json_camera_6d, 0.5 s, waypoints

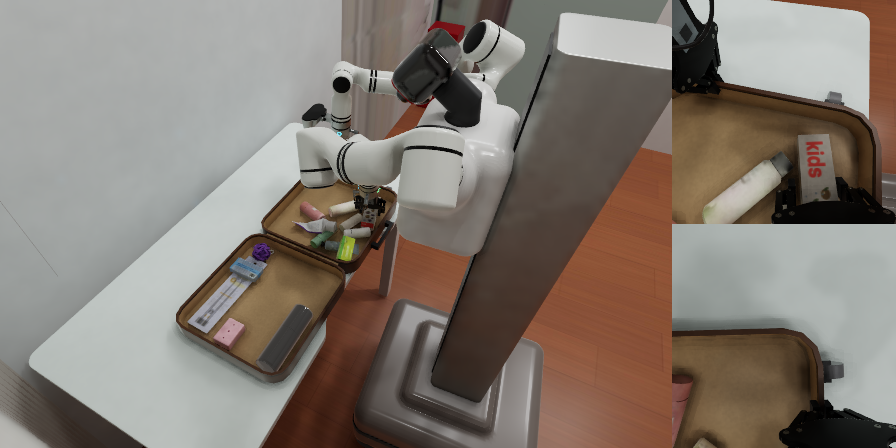R 11 -166 1350, -1 70 72, 47 -63 62, 6. L 103 -42 1245, 9 36 93, 97 17 -16, 48. Camera 894, 0 -70 -71
{"right": {"position": [0.011, -0.166, 1.350], "rotation": [-0.880, -0.344, 0.326, 0.474, -0.627, 0.618], "gripper": 0.006}, "left": {"position": [0.103, -0.042, 1.245], "rotation": [0.221, -0.918, 0.330, 0.971, 0.174, -0.165], "gripper": 0.048}}

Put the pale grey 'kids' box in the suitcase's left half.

{"right": {"position": [0.011, -0.166, 1.350], "rotation": [-0.880, -0.344, 0.326, 0.474, -0.628, 0.617], "gripper": 0.000}, "left": {"position": [0.105, -0.041, 1.250], "rotation": [0.221, -0.919, 0.326, 0.970, 0.174, -0.168], "gripper": 0.022}}
